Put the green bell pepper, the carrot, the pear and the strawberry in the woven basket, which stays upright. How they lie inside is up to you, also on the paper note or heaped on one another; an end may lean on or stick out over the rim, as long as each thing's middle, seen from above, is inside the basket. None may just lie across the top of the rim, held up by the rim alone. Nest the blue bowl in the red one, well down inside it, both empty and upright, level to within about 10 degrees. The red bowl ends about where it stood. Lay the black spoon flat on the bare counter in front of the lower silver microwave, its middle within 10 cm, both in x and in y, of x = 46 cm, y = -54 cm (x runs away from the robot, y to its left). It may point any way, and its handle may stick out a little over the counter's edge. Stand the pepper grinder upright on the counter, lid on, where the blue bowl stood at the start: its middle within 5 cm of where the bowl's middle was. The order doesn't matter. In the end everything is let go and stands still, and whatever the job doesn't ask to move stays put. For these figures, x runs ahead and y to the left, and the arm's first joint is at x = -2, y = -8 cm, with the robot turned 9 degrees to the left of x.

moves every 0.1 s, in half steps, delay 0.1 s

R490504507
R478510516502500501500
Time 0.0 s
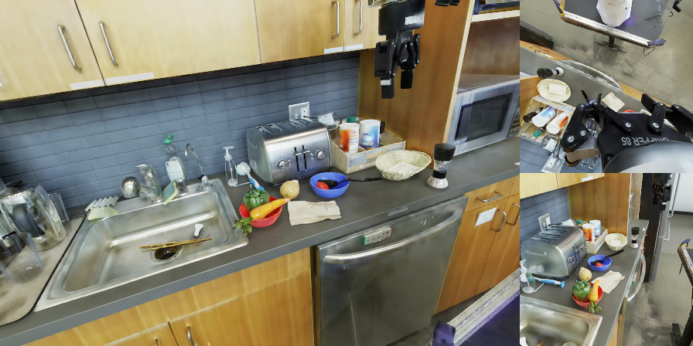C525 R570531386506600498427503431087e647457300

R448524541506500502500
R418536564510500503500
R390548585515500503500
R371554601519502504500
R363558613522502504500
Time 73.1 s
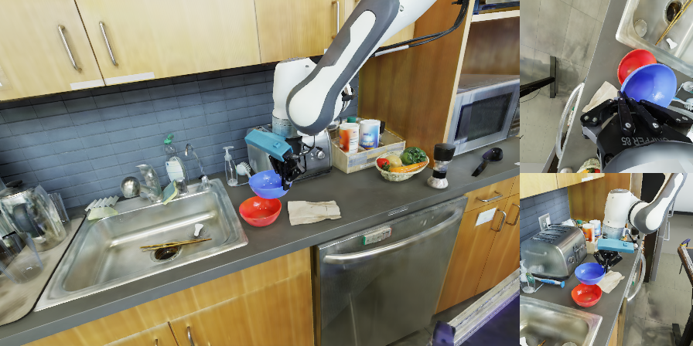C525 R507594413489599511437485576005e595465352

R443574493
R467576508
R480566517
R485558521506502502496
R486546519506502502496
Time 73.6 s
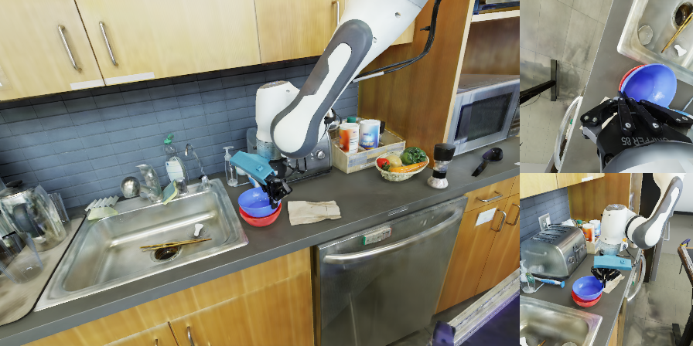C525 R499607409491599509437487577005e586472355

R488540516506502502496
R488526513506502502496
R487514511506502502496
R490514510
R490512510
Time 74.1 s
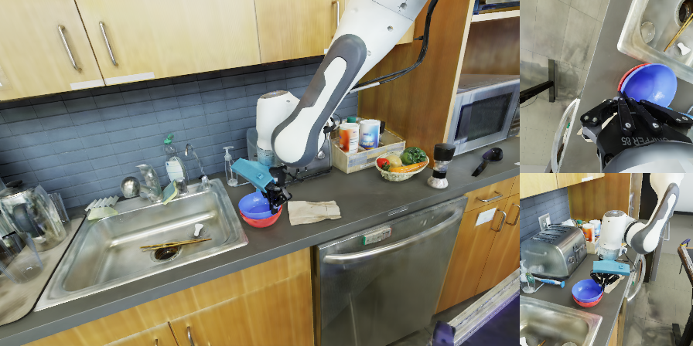C525 R498611410491599510438487577005e584475356

R490512510
R490512510
R491514508504500501522
R495512506502500501522
R498510503500500500519
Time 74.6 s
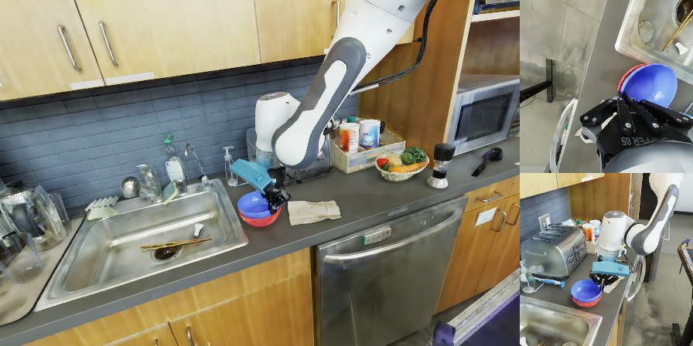C525 R497612411491599512438485577011e583476357

R499500502500500500511
R499490502
R500486500
R503488500
R505490496
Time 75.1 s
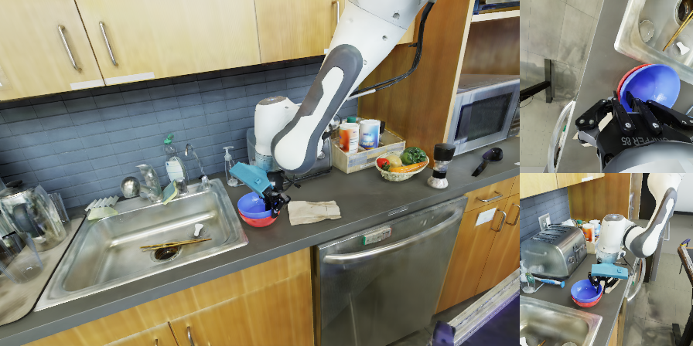C525 R497614412491599512438485577026e582477357

R508492496
R508494496
R508496496
R509498494
R509500494
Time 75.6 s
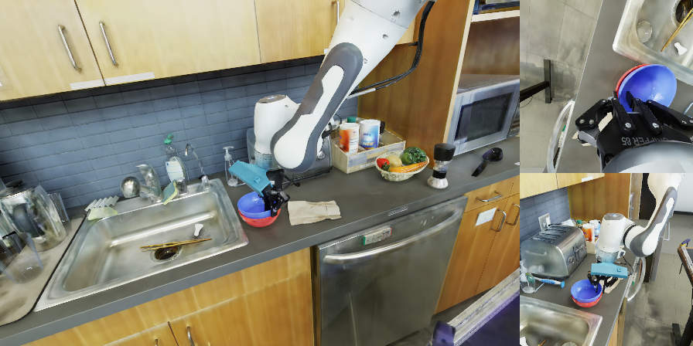C525 R496613412490599513438484577026e582477357

R509500494
R505500496
R504498498
hold
hold
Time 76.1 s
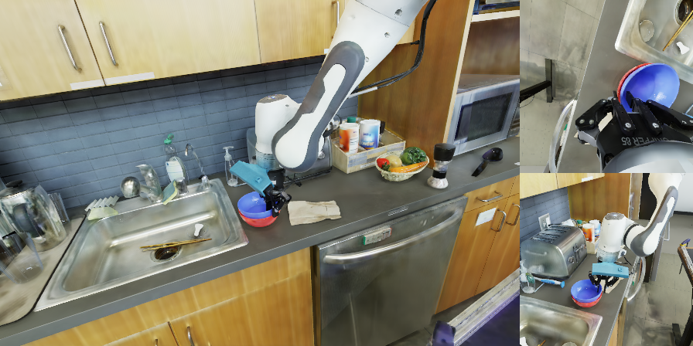C525 R497613411491599512438485577026e582476357

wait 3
R500486497
R501470496
R514442495
R526420495
R571412505
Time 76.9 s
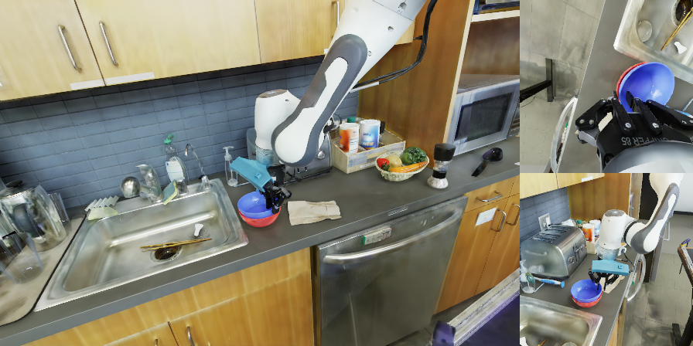C525 R498609411491599512438485577026e585474356

R613412516497498500500
R653426525496498499500
R676438530494498498500
R685450532493498500500
R684456531493496500500
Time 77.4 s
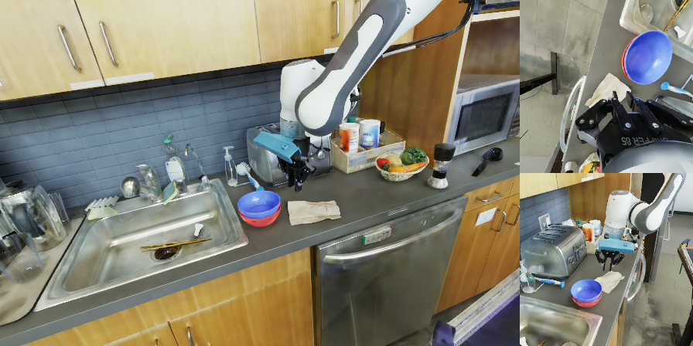C525 R520595418493599512439487578026e600463351

R682462532493496500515
R678464534493496500515
R676464535493496500524
R672464537494496501515
R670464538494496501526
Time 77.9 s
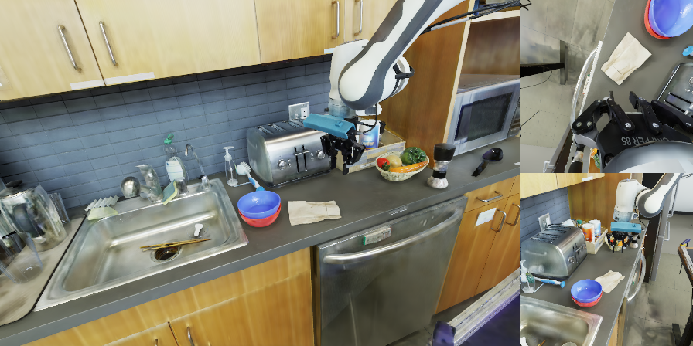C525 R555589426496600508438492578045e616456346

R669464540494498501519
R669464540494498501522
R668464542494496501514
R667466543494496501519
R667466546496496499512
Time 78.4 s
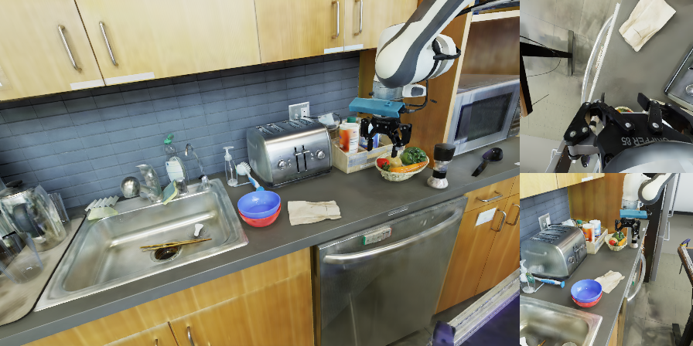C525 R589584434499600504439496579079e627453340

R668466549497496500505
R671466551498496499500
R670470556498494499500
R671474558498494496500
R649488555498494496500
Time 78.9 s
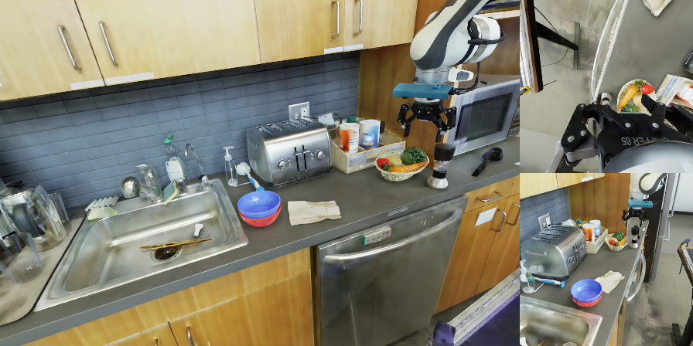C525 R622579440498600501439498580087e634453338

R630502553498494496500
R594512547498494496500
R565518543498494496500
R534514538
R515508533
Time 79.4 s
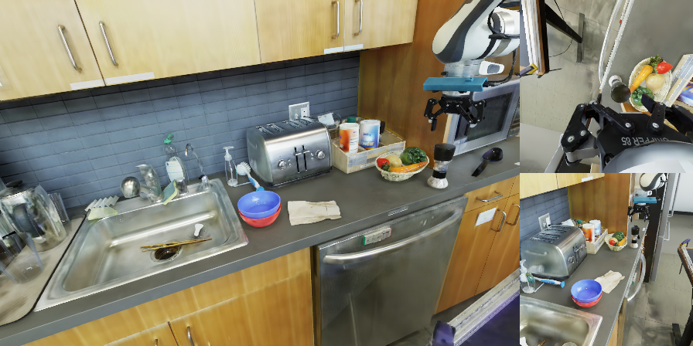C525 R643579444500600500439500579087e635453341

R506504532
R503500530
R504500528
R503500527
R502500524
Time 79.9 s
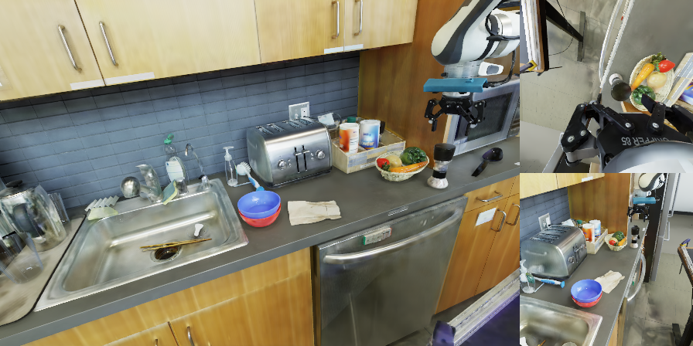C525 R644579446501600500438501578087e635454343

R503502517
R503502510
hold
hold
R498498496
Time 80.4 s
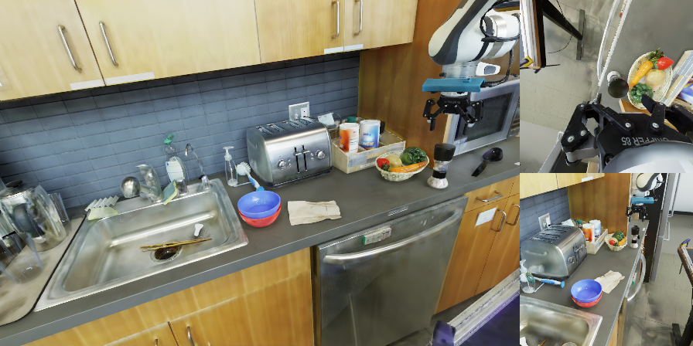C525 R645580449501600500437501578087e634454346

R496498495
R496498495
R496498495
R498498496
R498498496
R498498496
R498498496
R498510496
R499522494
R499546494
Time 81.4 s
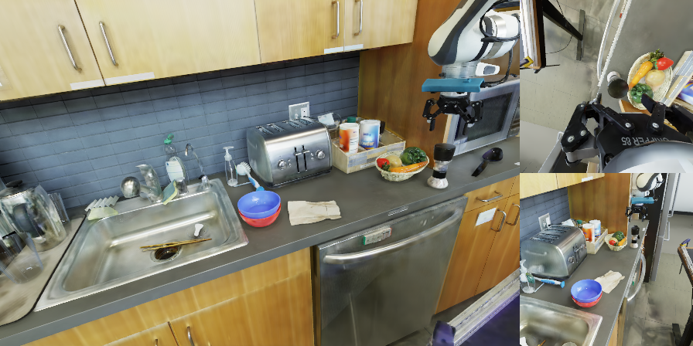C525 R644580449500600499437501578087e634454347

R500570497
R502582504
R504588508
R506578509
R505564511
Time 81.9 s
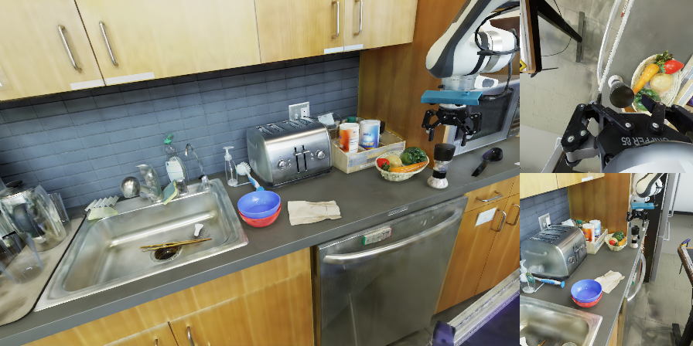C525 R644589447499600498438501578087e632456351

R503542512
R502522511
R501512513504498498460
R501506513504498498460
R501508513504498498460
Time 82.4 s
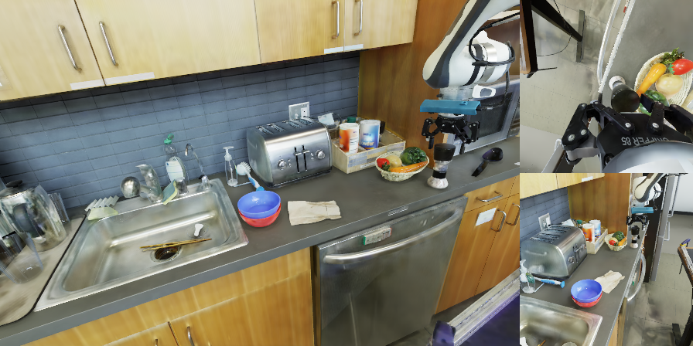C525 R644595446500600498438502578079e631457355

R501508513504498498460
R501498513504500498460
R502488511504500498460
R502466511504500498460
R500444510504500498460
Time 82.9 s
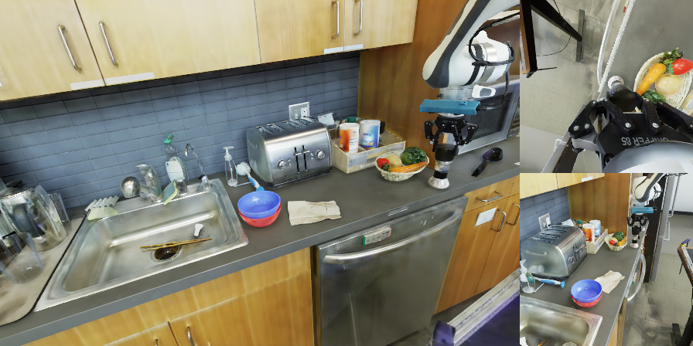C525 R644594447500600498438501578056e631457355

R501438508
R502440504
R504454501
R506470499
R507482500
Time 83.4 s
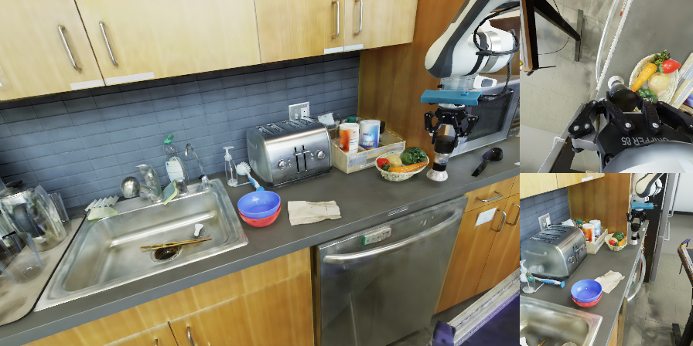C525 R643587448499600500437499577056e632456351

R508488499
R510490500
R507490500
R504490501
R503492502
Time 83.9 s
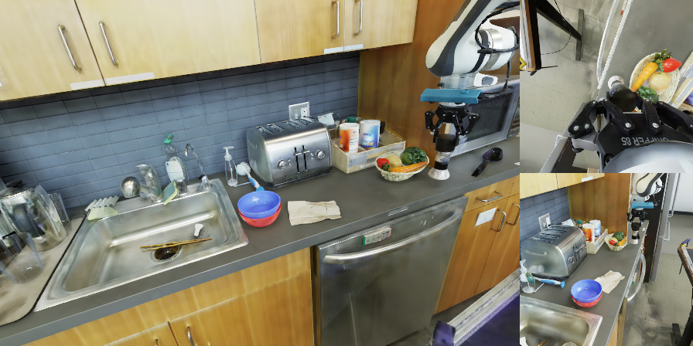C525 R644586448500600500438500578056e633455350

R502496501
hold
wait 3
R490498490
R477492481
R433478463
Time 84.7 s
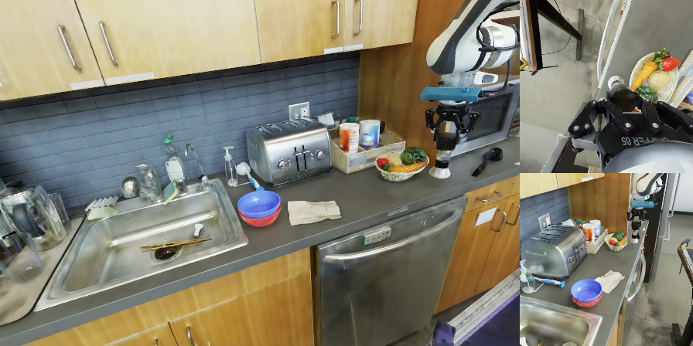C525 R644585448501600500438501578056e633455348

R390466447
R342462448
R314460455
R304468473
R305476488
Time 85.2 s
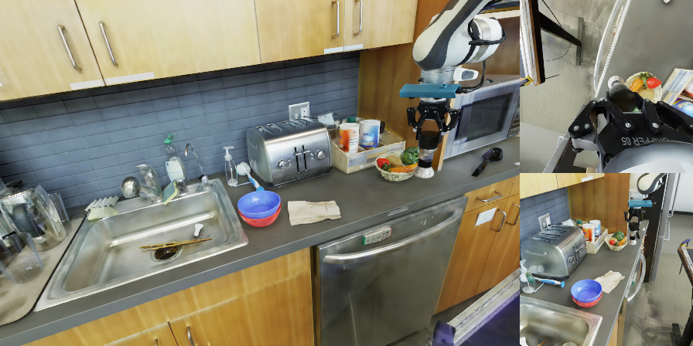C525 R623580442501600499438501578056e632453342

R309488506
R310496522
R310506539
R304518550
R311532557
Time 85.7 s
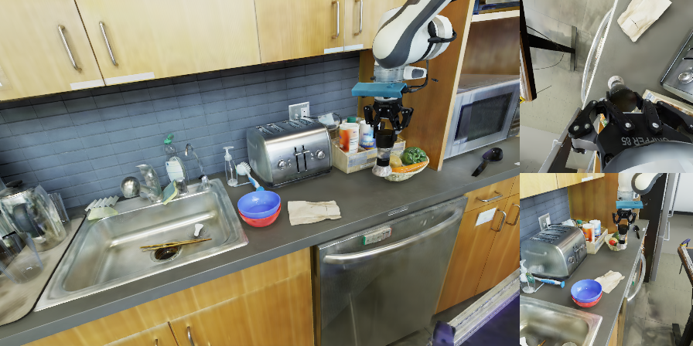C525 R588575443502600502437499578056e625454343

R315544563495502504490
R340554559495502504490
R363560555495502504490
R394564546493502502490
R417566536493502502490
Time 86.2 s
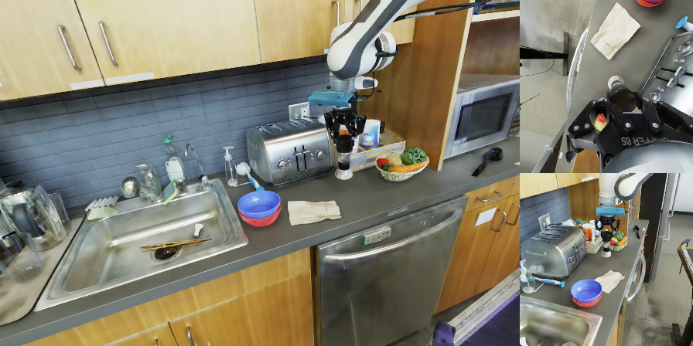C525 R560580452502600502437499578056e612460356

R441564523495502504490
R455562514495502504490
R467558508
R472554504
R472550504500502507490
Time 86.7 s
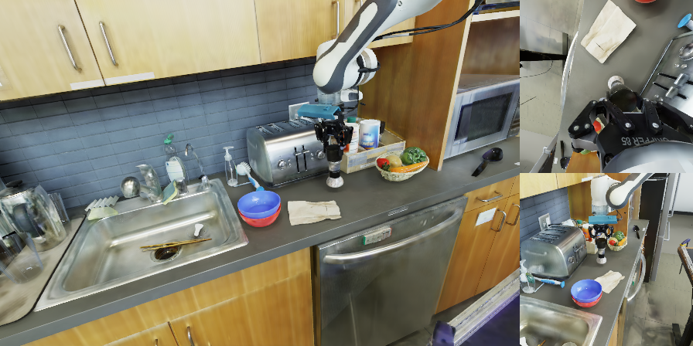C525 R555589455503600500437502578056e606466364

R473548503500502507490
R473538503500500507490
R474530501500500507490
R474522501500500507490
R474518501500500507490
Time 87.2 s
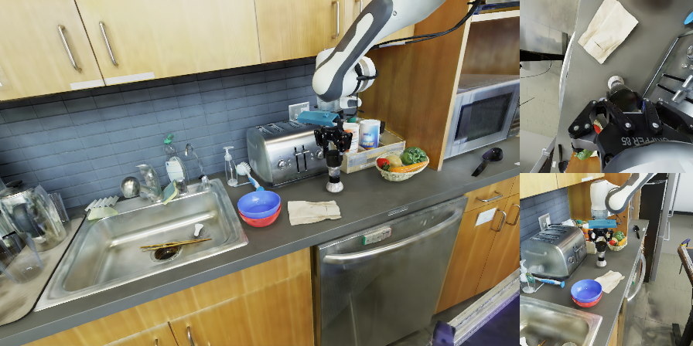C525 R555593455504600500437502578056e604468366

R474516501500500507490
R474516501500500507490
R477516501501500506531
R486514502500500503531
R494508501500498503531
